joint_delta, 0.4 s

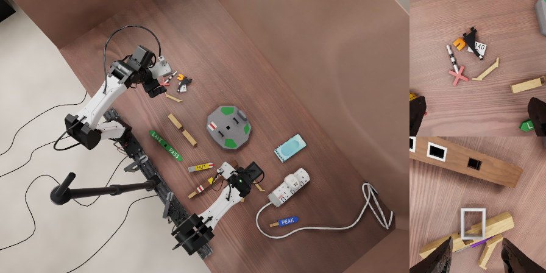R joints 7 92 60 -47 -1 -102, 310 -211 75, 17 3 -99, 94 29 17, 43. L joints 18 71 69 -67 13 29, 267 309 210, 40 -9 -91, -19 -98 1, 97. Camera 181 -132 1406, 8 12 -99, 81 -58 0

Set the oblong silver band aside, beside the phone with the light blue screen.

R490510493511482477499
